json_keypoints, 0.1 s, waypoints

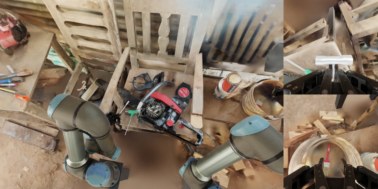R 585 -652 192, -8 9 -99, 27 96 7, 46. L 388 321 23, 61 -27 -75, 44 89 4, 8. Camera 73 -1 1198, 39 14 -91, 18 -98 -8
{"right": {"points": [594.6, -662.5, 310.9, 576.2, -683.2, 189.7, 594.3, -620.2, 193.9]}, "left": {"points": [315.1, 352.3, 112.6, 394.2, 332.8, 23.5, 382.0, 308.2, 22.3]}}

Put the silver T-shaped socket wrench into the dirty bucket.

{"right": {"points": [594.8, -662.7, 311.6, 576.4, -683.3, 190.3, 594.3, -620.4, 194.6]}, "left": {"points": [297.4, 364.7, 139.9, 375.5, 341.2, 51.3, 366.4, 323.1, 50.4]}}
